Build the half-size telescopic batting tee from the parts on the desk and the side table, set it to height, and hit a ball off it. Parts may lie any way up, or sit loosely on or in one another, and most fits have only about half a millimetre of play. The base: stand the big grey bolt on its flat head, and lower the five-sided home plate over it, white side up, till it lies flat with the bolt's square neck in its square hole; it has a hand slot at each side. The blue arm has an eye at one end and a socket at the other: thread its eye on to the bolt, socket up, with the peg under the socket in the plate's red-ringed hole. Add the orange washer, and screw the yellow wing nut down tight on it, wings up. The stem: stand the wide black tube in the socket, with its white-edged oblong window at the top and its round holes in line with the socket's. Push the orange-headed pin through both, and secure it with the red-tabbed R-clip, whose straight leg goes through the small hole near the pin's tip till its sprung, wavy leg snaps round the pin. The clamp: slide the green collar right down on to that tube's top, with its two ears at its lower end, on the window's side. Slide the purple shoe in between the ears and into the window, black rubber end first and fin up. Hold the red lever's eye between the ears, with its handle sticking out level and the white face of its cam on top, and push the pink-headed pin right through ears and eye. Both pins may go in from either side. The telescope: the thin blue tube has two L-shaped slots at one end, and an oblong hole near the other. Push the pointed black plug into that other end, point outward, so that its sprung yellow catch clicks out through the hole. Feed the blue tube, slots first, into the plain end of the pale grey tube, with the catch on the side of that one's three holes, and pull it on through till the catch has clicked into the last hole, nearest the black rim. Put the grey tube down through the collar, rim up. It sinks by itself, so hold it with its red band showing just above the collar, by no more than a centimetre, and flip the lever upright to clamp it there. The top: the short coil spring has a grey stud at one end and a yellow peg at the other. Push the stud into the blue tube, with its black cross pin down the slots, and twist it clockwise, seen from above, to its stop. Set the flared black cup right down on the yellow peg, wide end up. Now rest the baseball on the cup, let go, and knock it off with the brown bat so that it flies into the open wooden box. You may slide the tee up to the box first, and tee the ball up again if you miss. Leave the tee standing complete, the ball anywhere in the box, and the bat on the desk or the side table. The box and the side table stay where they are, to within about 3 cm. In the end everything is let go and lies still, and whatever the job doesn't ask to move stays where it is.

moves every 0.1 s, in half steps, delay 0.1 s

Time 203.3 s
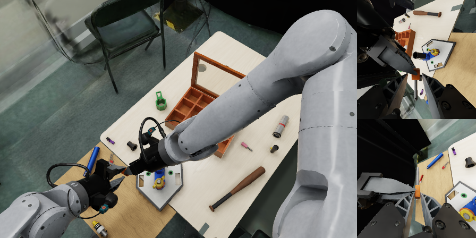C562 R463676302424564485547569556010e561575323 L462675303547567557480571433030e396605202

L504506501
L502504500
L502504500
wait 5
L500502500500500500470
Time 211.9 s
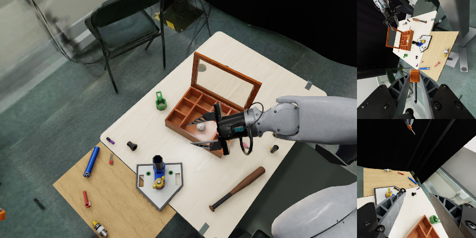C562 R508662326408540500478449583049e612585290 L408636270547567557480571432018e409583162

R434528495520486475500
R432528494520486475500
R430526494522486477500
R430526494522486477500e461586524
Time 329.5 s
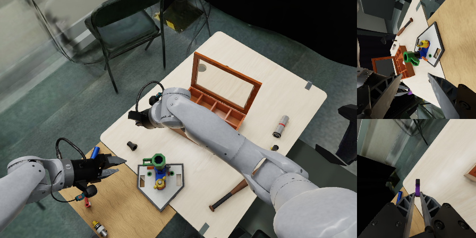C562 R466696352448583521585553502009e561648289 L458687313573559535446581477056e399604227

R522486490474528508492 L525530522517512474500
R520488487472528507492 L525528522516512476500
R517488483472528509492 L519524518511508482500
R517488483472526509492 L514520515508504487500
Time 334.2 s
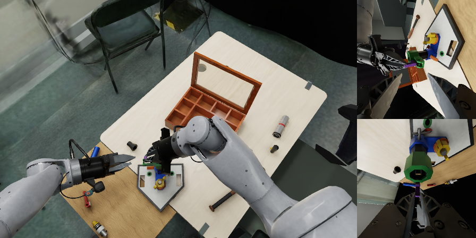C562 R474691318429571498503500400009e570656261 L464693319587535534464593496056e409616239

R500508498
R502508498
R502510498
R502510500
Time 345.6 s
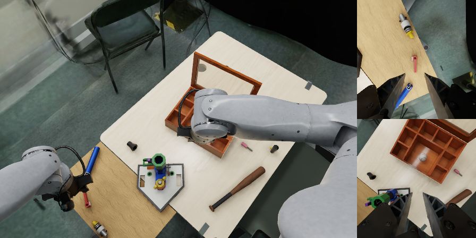C562 R518684330498599516600502498021e596611303 L419707294500600499407500462041e401592237

R513498504503462494500e514470500
R513500504503462496500e514468498
R513496508505462497500
R513496506505464497500
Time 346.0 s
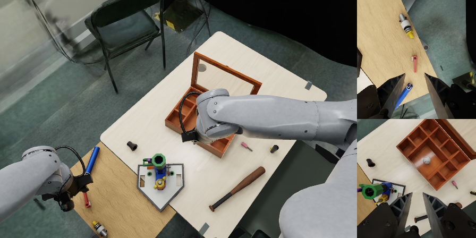C562 R521684331497598517596499526021e599606303 L419707294500600499407500462041e401592237

R511498504503462496500
R511500504501462496500
R511500504501462496500
R513498506503462496500
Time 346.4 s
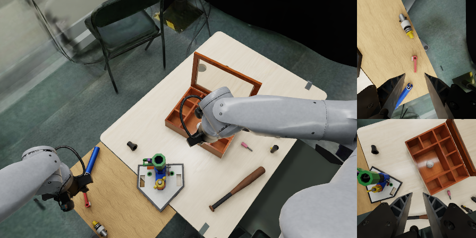C562 R523683331494598517585496553021e601603301 L419707294500600499407500462041e401592237

R513498506502462498500
R513500504500464498500
R516502503501464496500
R516502503503462496500
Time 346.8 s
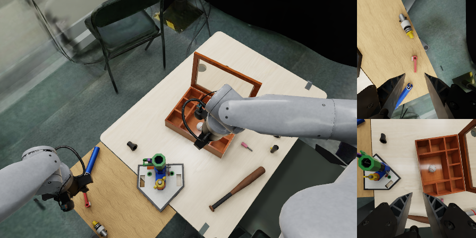C562 R525683333491598517566494575021e604600299 L419707294500600499407500462041e401592237

R514502500501462496500
R513498504501464496500
R511488518505460497500
R512486522507458497500
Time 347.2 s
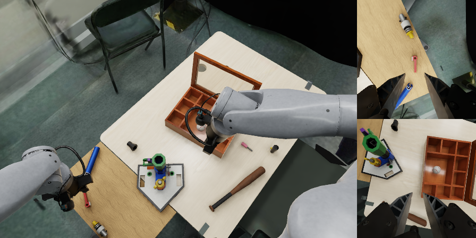C562 R527685331489599513544493589021e604595300 L419707294500600499407500462041e401592237

R507486519506474499500
R500490510502494500500
hold
hold
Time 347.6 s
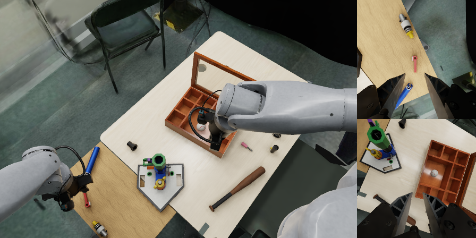C562 R529683334488598514531490595021e605590300 L419707294500600499407500462041e401592237

hold
hold
R504500501500484498500
R510500504502466498500
R513498506502462498500
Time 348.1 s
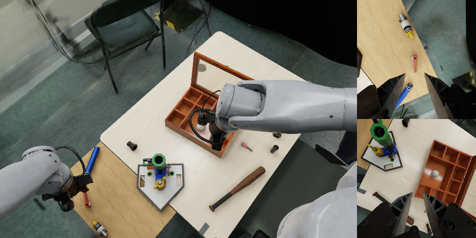C562 R529684333488598513522490597021e605590300 L419707294500600499407500462041e401592237

R515498507500464498500
R513498508500464498500
R515498509502464498500
R515498507502462498500
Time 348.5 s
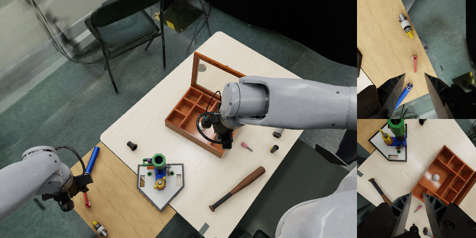C562 R532684334486599510493489599021e606589298 L419707294500600499407500462041e401592237

R515500507500462498500
R517500507500462498500
R517500507501462496500
R517500507501464496500
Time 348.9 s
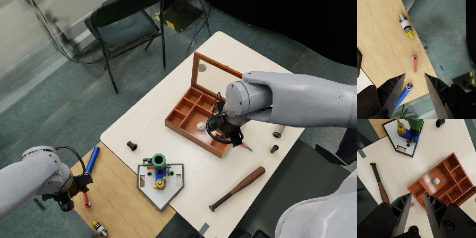C562 R535684335486599506465489593021e607589297 L419707294500600499407500462041e401592237

R515498509500462498500
R517498507500462498500
R519500507500462498500
R519500507500462498500
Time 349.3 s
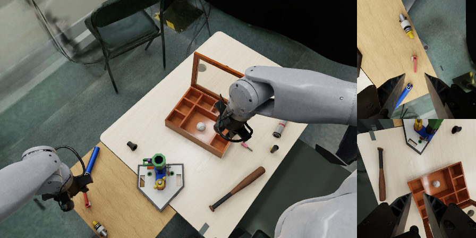C562 R538683336486599502440490579021e607589297 L419707294500600499407500462041e401592237

R519500507500462498500
R519500507498464498500
R519500507498464498500
R519500509500462498500
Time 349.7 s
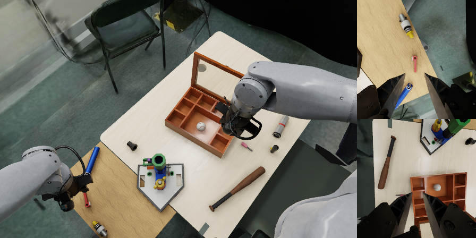C562 R542684337488599498420492560021e607589297 L419707294500600499407500462041e401592237

R519500507500460498500
R519498507498462498500
R519498509498462498500
R518498511500462498500
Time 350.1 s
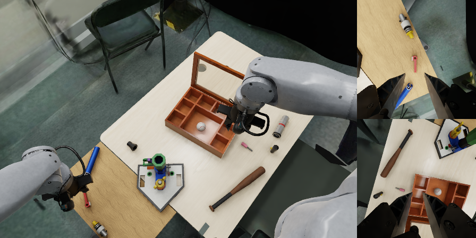C562 R546684338491599493406493534021e607588298 L419707294500600499407500462041e401592237

R519500509500462498500
R517500507500462498500
R517500507498462498500
R519500507498460498500
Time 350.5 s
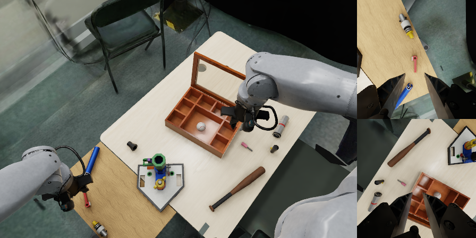C562 R550684340494599491400495507021e606588298 L419707294500600499407500462041e401592237

R519500507498460498500
R519500505498462498500
R519502505498462498500
R519502505498462498500
